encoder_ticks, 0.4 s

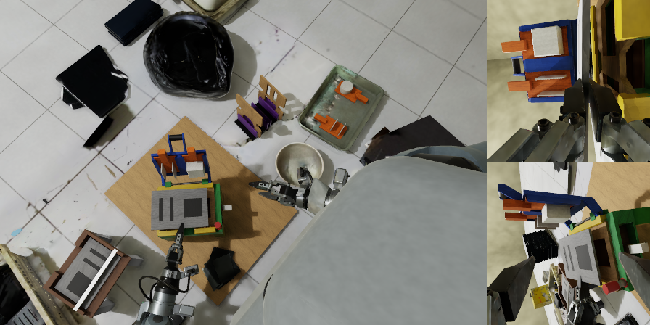R joints -116 34 3 127 113 28 -15, 243 -136 303, 83 38 -40, -37 -17 -91, 78. L joints 52 -42 43 -73 64 -5 -54, 346 78 203, 52 -85 -2, 5 6 -100, 6. Camera 123 51 1200, 21 -23 -95, -75 -67 0
728,2436,2077,3492,3339,2363,1875,78,2641,1574,2538,1218,2780,1994,1432,6

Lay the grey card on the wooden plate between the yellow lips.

728,2436,2077,3492,3339,2363,1875,78,2644,1567,2542,1222,2783,2001,1428,0
